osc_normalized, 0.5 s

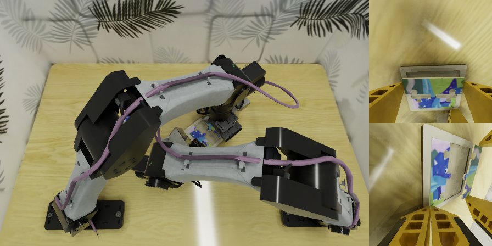R 166 -8 15, 47 -44 -76, 52 -56 64, 0. L 250 -46 33, 2 -3 -100, -78 -62 0, 81. Camera 9 53 633, 37 -1 -93, -1 -100 1

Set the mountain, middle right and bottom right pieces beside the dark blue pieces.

[0.000, 0.000, 0.000, 0.000, 0.000, 0.000, 1.00, 0.003, 0.002, 0.002, 0.000, 0.000, 0.000, -0.72]
